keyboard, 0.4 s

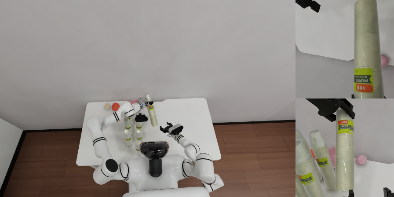R 111 1195 485, -46 54 71, 86 9 49, 59. L -10 1100 641, 37 72 59, -92 37 13, 47. Camera 1406, -1 85 52, 100 2 0

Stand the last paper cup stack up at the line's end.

R> a7 r7 s4 i1 e2 l2 L> a18 r48 s14 i2 e2 j2 x7
